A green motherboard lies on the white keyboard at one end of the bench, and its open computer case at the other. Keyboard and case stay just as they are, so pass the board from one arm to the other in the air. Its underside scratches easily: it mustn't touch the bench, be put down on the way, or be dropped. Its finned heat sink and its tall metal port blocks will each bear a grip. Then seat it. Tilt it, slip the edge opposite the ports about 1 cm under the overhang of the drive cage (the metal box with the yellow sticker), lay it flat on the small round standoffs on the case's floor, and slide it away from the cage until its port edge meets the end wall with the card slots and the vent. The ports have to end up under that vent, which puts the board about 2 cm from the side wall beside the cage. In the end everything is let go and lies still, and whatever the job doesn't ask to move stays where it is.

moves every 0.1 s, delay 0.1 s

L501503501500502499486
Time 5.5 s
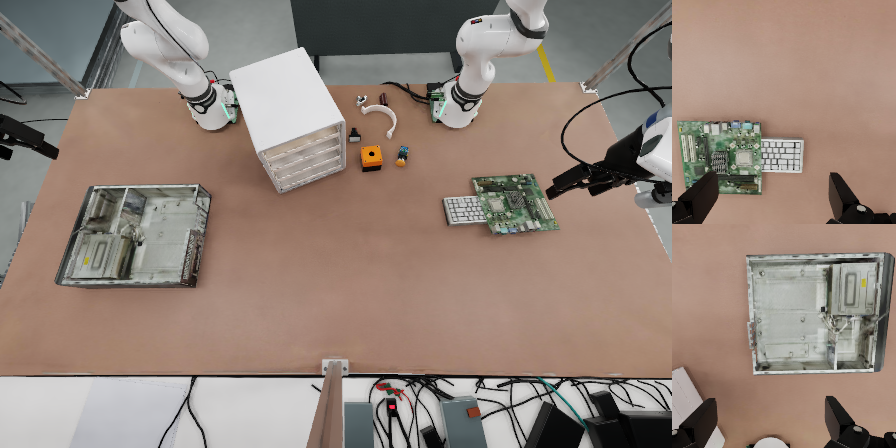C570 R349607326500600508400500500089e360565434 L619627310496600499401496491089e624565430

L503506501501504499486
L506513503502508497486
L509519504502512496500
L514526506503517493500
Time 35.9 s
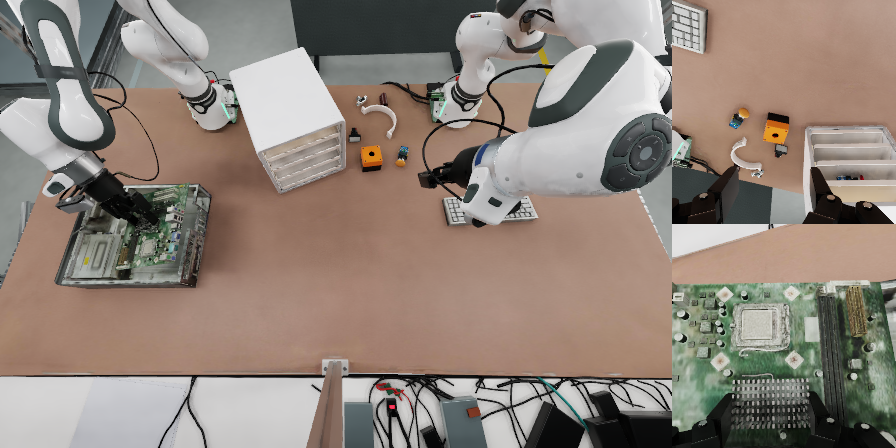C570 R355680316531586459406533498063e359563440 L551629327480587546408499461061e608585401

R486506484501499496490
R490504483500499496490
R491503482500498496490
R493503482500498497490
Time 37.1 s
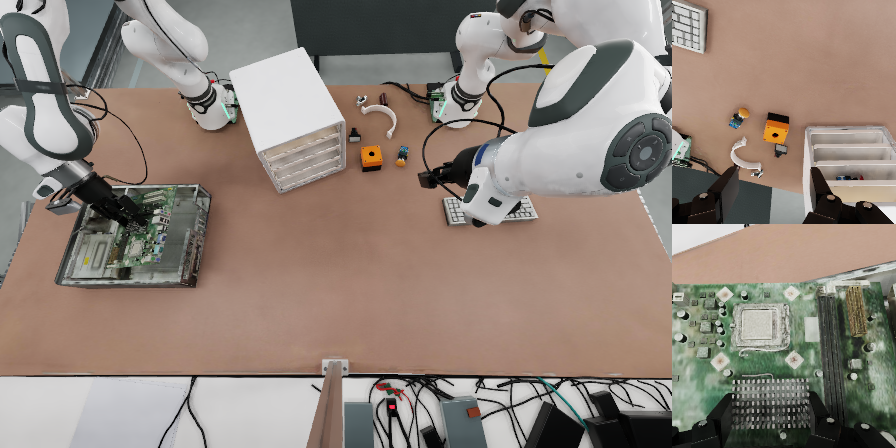C570 R343685317531586459406535502063e357564435 L551629327480587546408500461061e608585401

R505497482500498497490
R505497482500498497490
R505497482500498497490
R503497483
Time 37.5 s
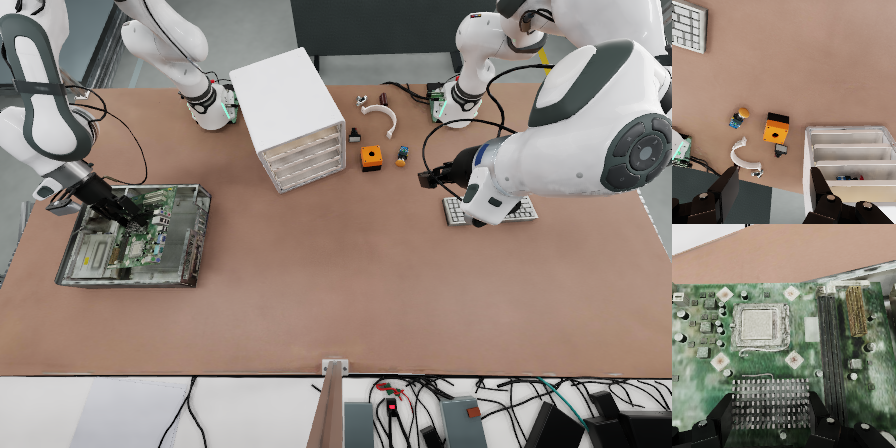C570 R343686316533585459407536501063e357565434 L551629327480587546408500461061e608585401

R501497486
R500498490
R500498495
R501498500
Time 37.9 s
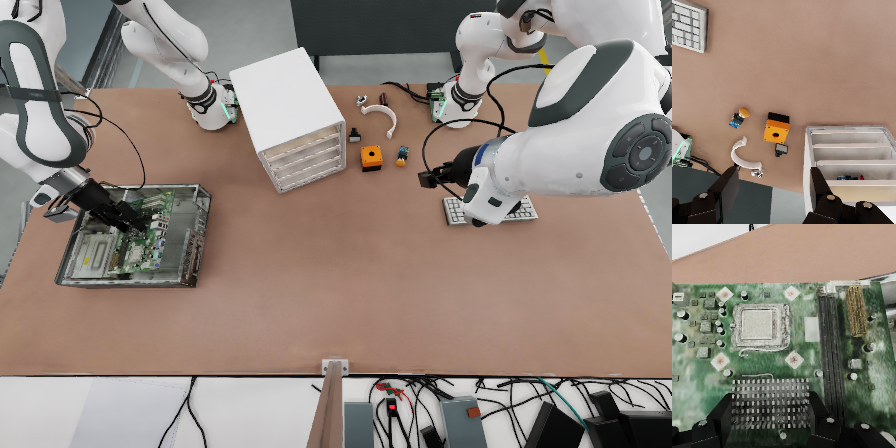C570 R343686312534585460407538500063e356566431 L551629327480587546408500461061e608585401

R502498502
R502498503
R502498503
R502498503
R501498503
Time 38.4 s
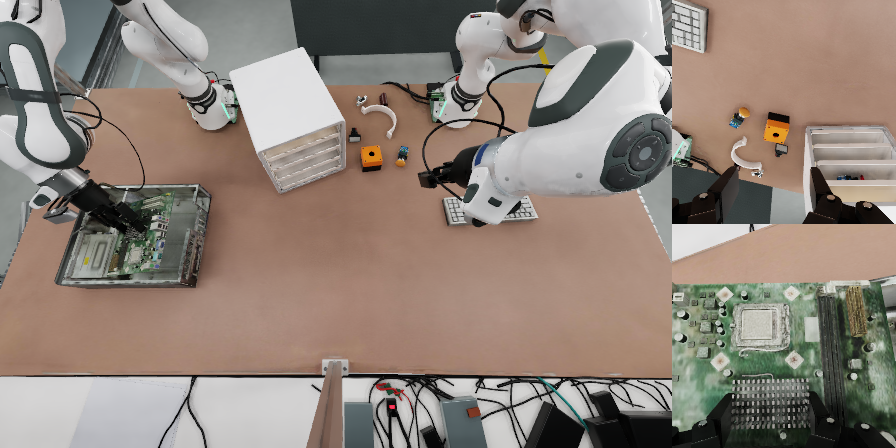C570 R343686311535585460407538500063e356566430 L551629327480587546408500461061e608585401

R501498504
R500498504
R500498504
R500503504
R500509504
R498521503
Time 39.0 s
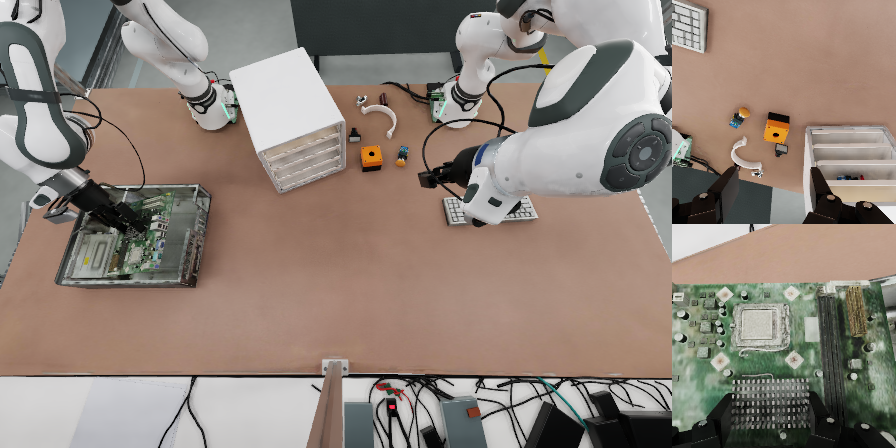C570 R344686311535585459408538500063e356566430 L551629327480587546408500461061e608585401

R496532502
R492543501
R489552498501501503490
R487553497501501504490
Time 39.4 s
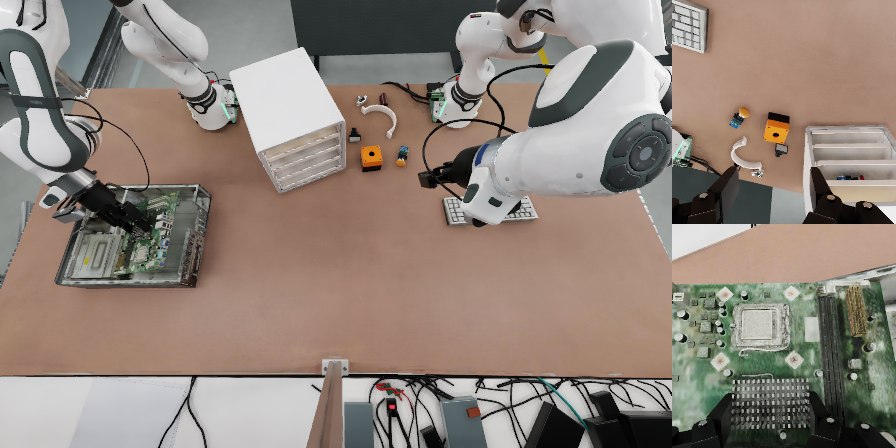C570 R344691313537583458408540499063e356567428 L551629327480587546408500461061e608585401

R487552495502501504490
R488545493501500503490
R488538491
R489527489
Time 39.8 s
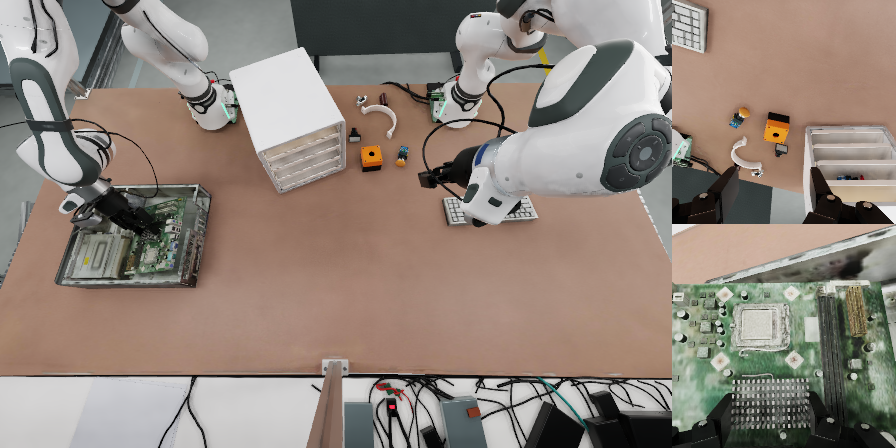C570 R342704315535584459408538500063e355570420 L551629327480587546408500461061e608585401

R487523489
R486520490
R486518491
R486517492
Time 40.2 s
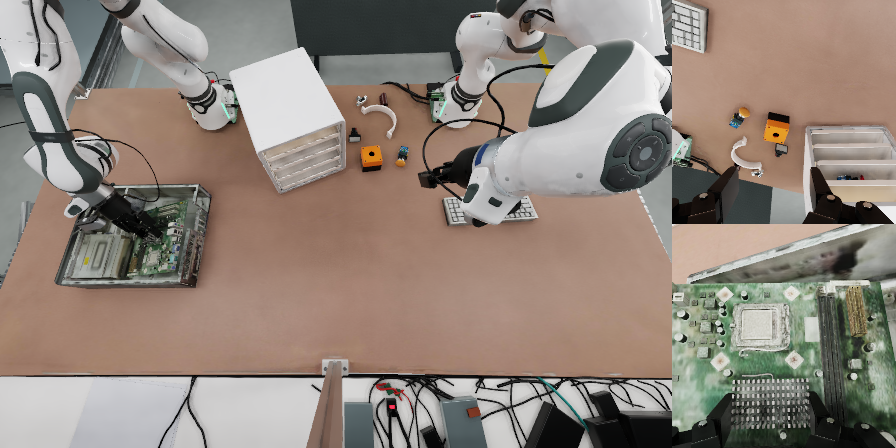C570 R340709314535584459407538499063e354573416 L551629327480587546408500461061e608585401

R487517492
R487516492
R490515493
R489514493
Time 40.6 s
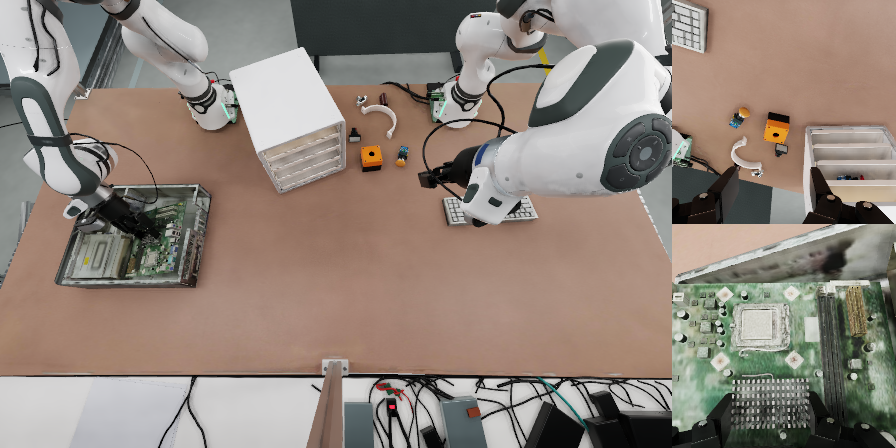C570 R337710314534585459407537499063e353574415 L551629327480587546408500461061e608585401

R489514493
R489513494
R491512494
R493512494
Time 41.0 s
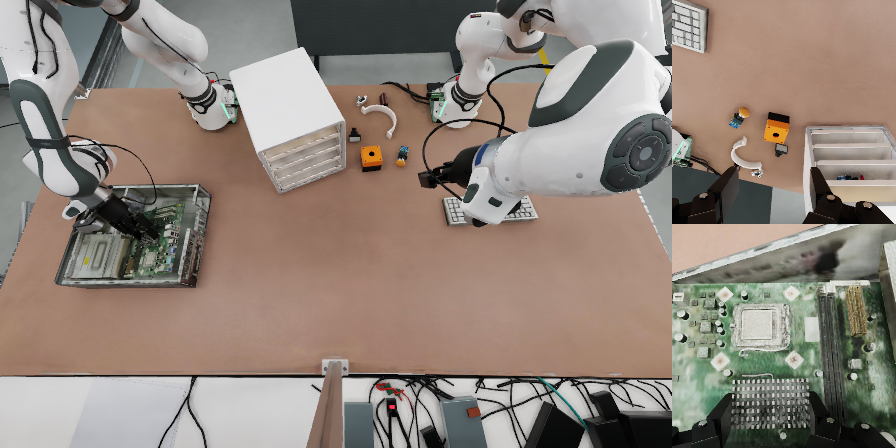C570 R335711314534585459407537500063e353574414 L551629327480587546408500461061e608585401

R495511494
R496511494
R497510494
R497510495
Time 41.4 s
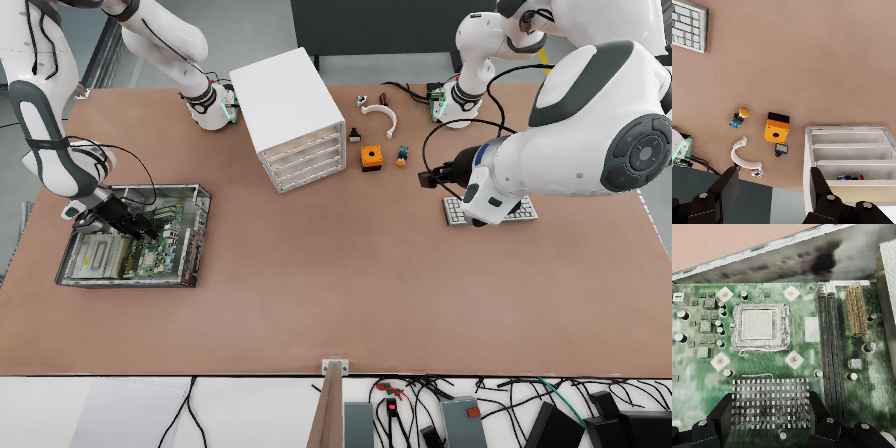C570 R335712314533585459407537500063e352575413 L551629327480587546408500461061e608585401

R497510495
R497508496
R498505498
hold
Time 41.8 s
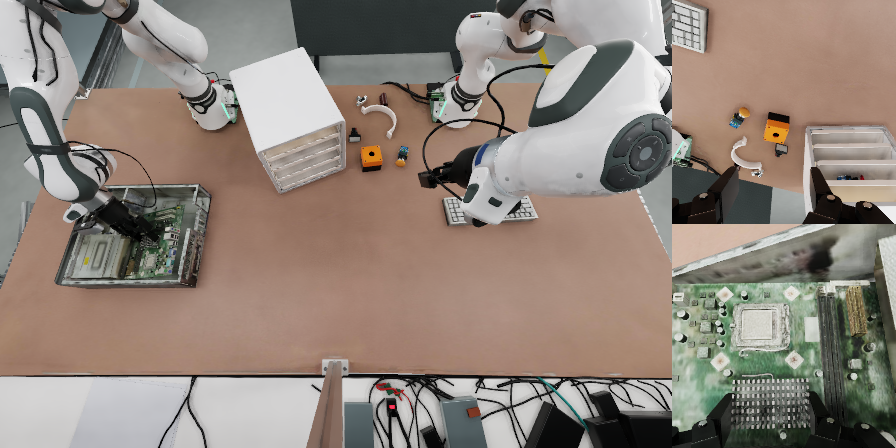C570 R334714312534585459407537500063e351576411 L551629327480587546408500461061e608585401

R501498500
R502496501
R501496501
R501496502
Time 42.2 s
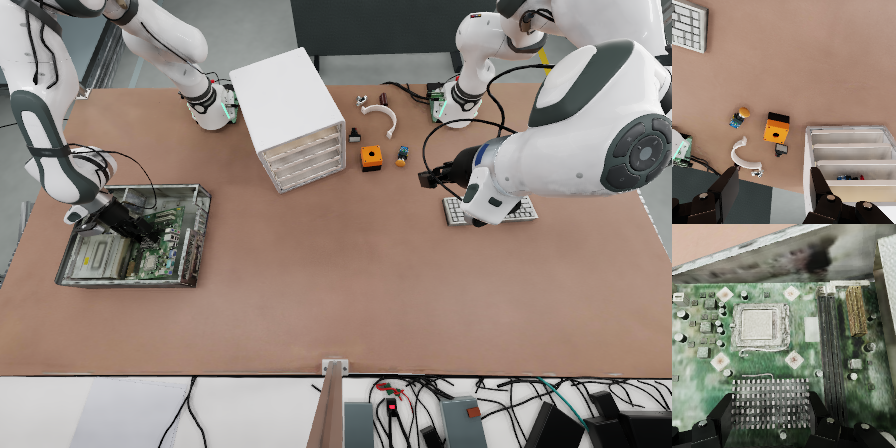C570 R334715312534585459407537500063e351577410 L551629327480587546408500461061e608585401

R501497502
R501497502
R501498502500501502490
R502500503500501504490
R503502503500501506490
R505504504500500507490
R505507506501500509490
R505509507501500510490
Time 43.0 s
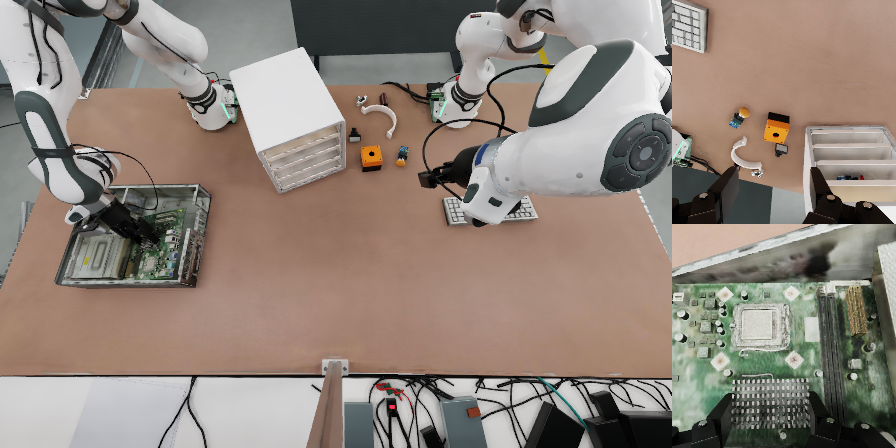C570 R334715311530586458406533500063e352577410 L551629327480587546408500461061e608585401

R505511507501500510490
R505512507501500511490
R504510507501499509490
R502512506501499509490
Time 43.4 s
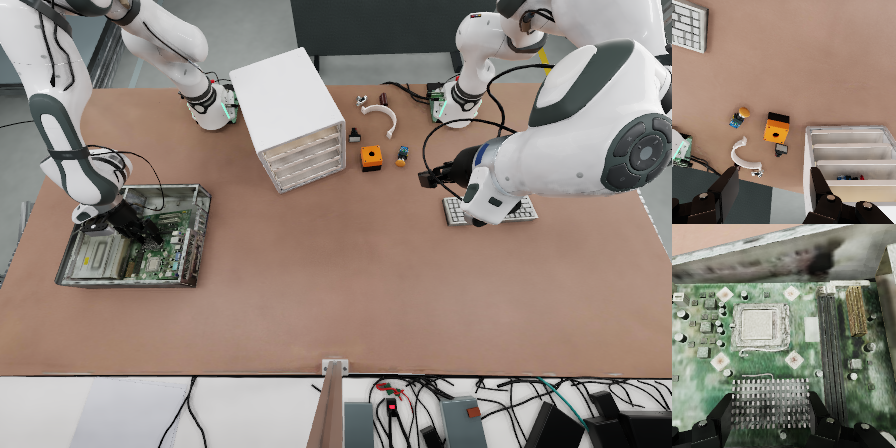C570 R335717311522588458403524500063e354577410 L551629327480587546408500461061e608585401

R501513505501500509490
R499512505501500508490
R500514505501500509490
R500515504501499509490
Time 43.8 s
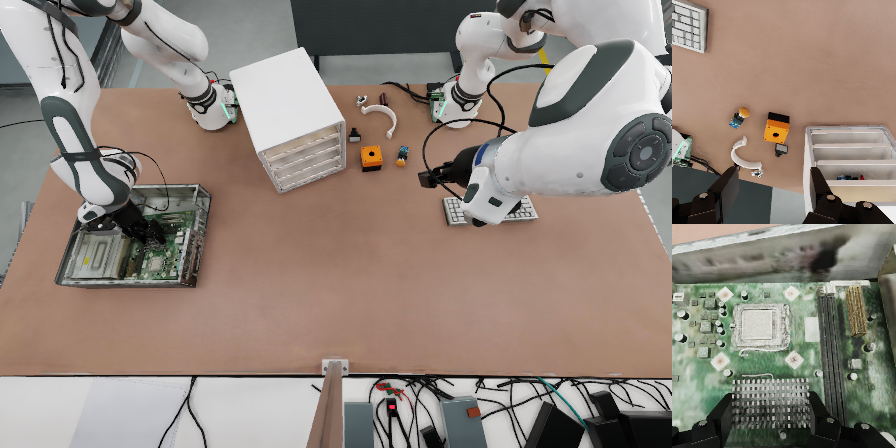C570 R336718311516589458402518501063e356577409 L551629327480587546408500461061e608585401

R500516504501499510490
R501517504502499511490
R500517503502500511490
R500516503501500510490
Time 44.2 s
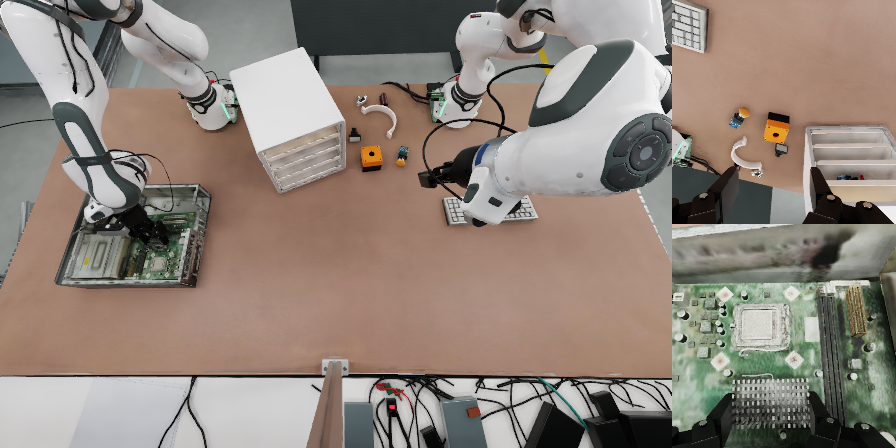C570 R337721312510590458401511500063e358579407 L551629327480587546408500461061e608585401

R500515502501500508490
R499514501501500507490
R497512499501500507490
R496511498500500507490
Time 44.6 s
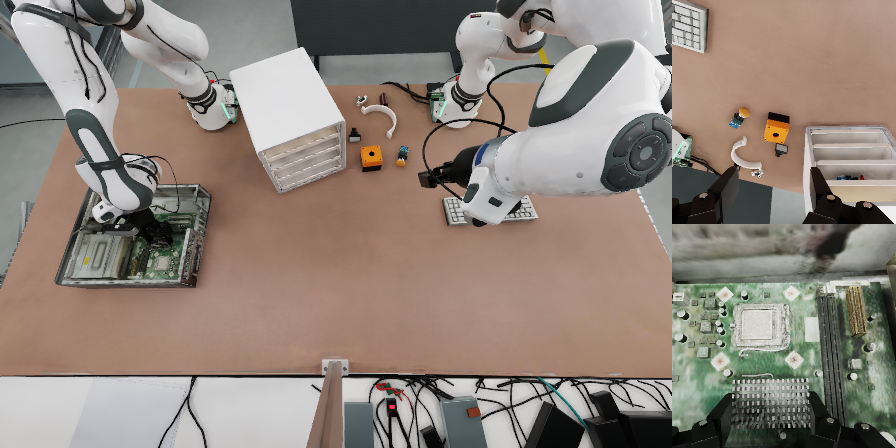C570 R338724313504591459400505501063e359580405 L551629327480587546408500461061e608585401

R497509497500499505490
R498507496500499504490
R496506496500499503490
R496505496500500503490
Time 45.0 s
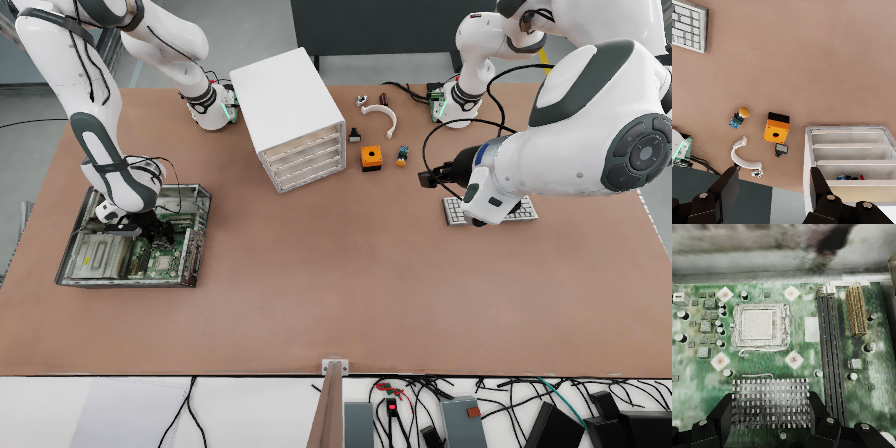C570 R338725314502591459400503500063e360581404 L551629327480587546408500461061e608585401

R496505496500500503490
R497505496
R498505497
R499503499
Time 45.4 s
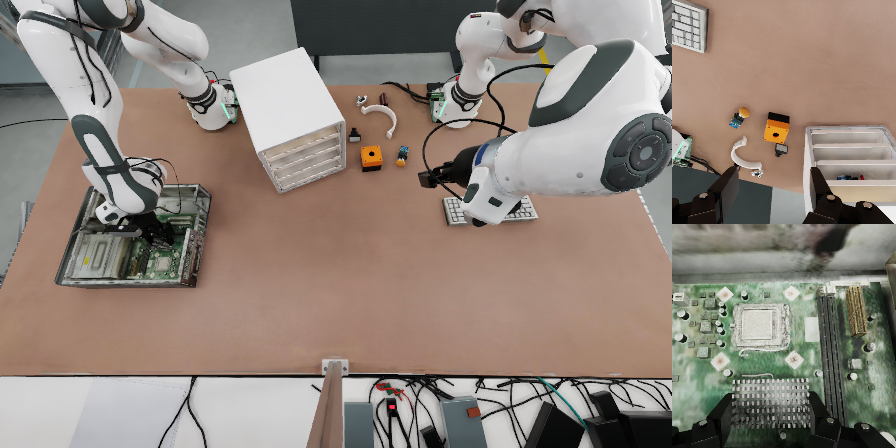C570 R337726313500591459400501501063e360582403 L551629327480587546408500461061e608585401

hold
hold
hold
hold
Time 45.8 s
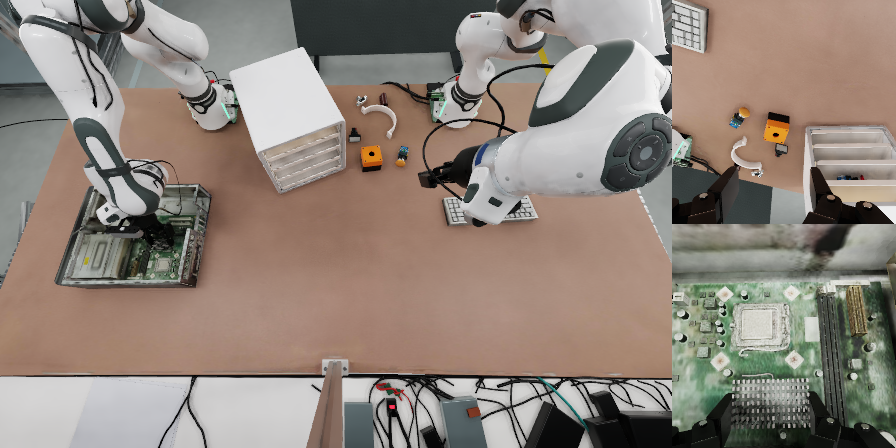C570 R337726312500591459400500500063e360583402 L551629327480587546408500461061e608585401

R503499501
R505500501
R507500501
R509501501500499499490
R509501501
R509501501
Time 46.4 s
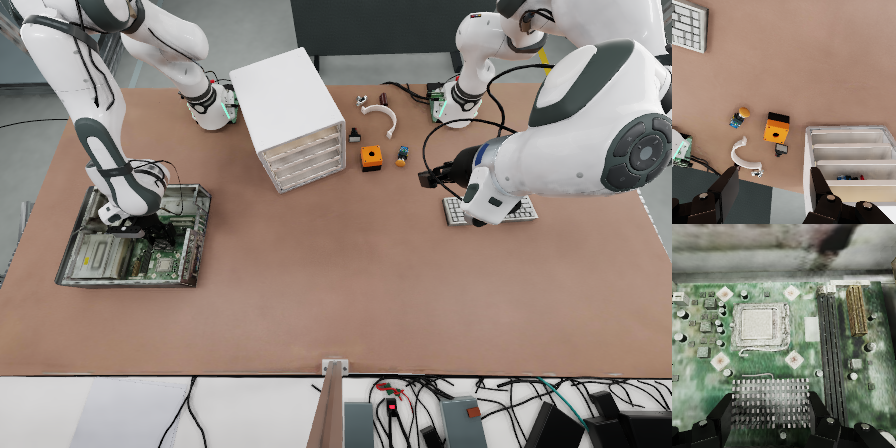C570 R338726312500591459400500500063e360583402 L551629327480587546408500461061e608585401

R510502501
R512502500
R512502500
R512502500
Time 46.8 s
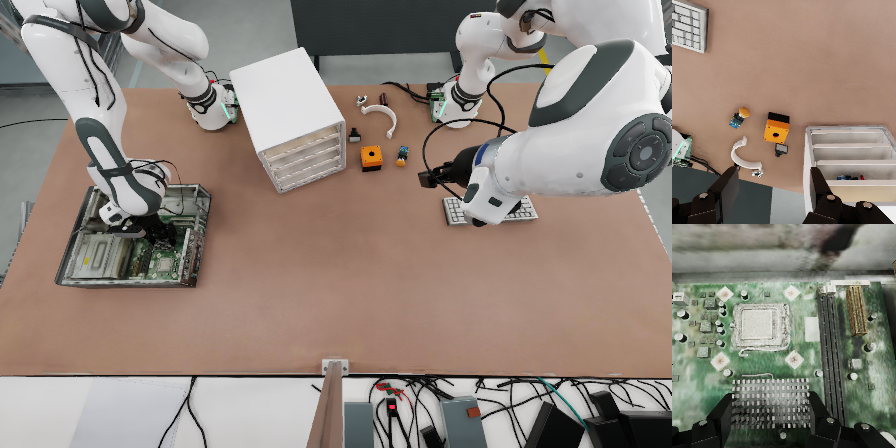C570 R339726313499591459400499500063e361583402 L551629327480587546408500461061e608585401

R512502500
R512503500
R512503500
R512503500
R512503500
R512503500
R511503500501499498526
R511503500501499498526
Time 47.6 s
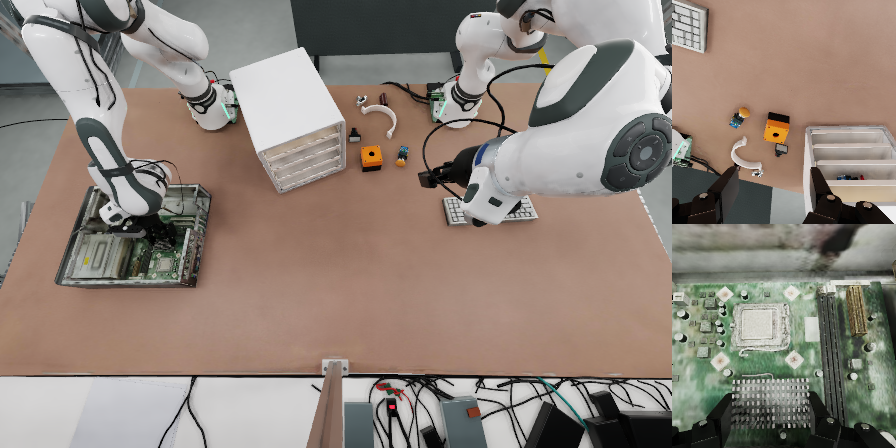C570 R339726313499591459400499501063e361583402 L551629327480587546408500461061e608585401

R512503500501499498526
R510503501501499498520
R502504504501500498507
R498504505
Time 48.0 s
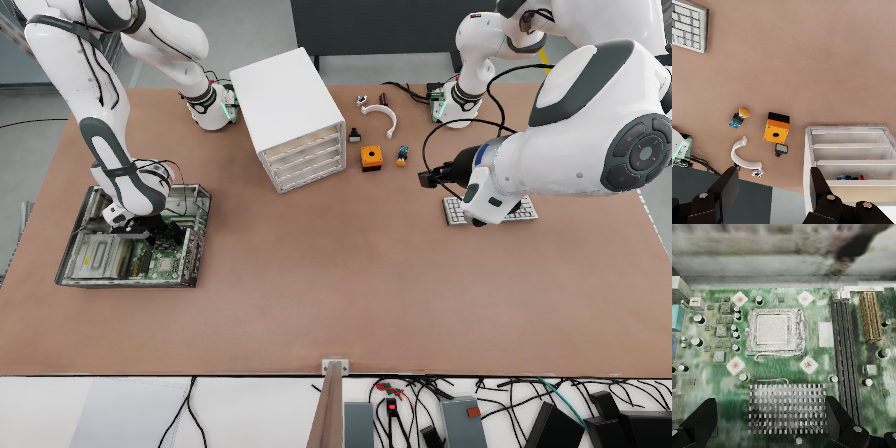C570 R342726311500591458400500499089e362583402 L551629327480587546408500461061e608585401

R498504505
R498504505
R498503504
R498503504
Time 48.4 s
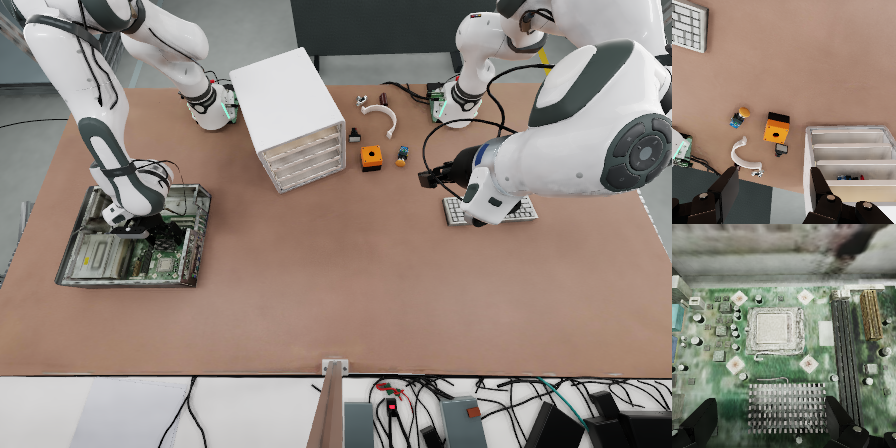C570 R342726312501591458400501499089e361583402 L551629327480587546408500461061e608585401

R498502504
R498501503
R496497505
R495492505500500502500
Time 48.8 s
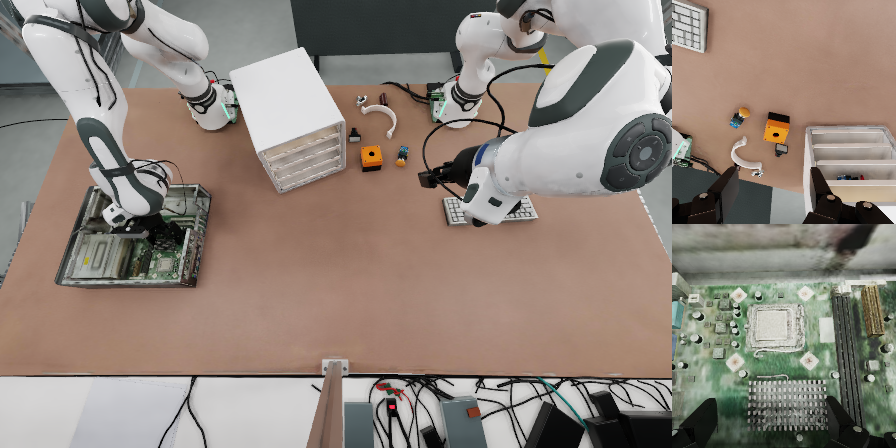C570 R342727312502591459400502499089e361583402 L551629327480587546408500461061e608585401

R493484507
R491475508499501503500
R490462512499501503500
R491450515498501503500
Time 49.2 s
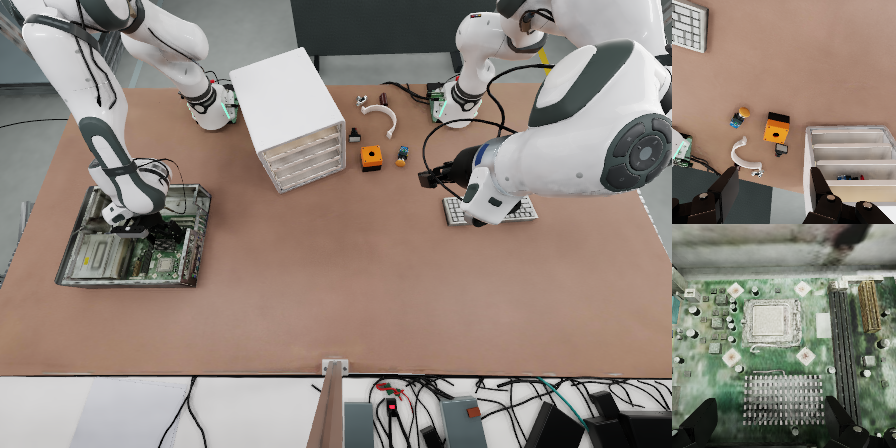C570 R340726313501592460400501499089e361582404 L551629327480587546408500461061e608585401

R497439518
R502432520
R505434521
R506439521
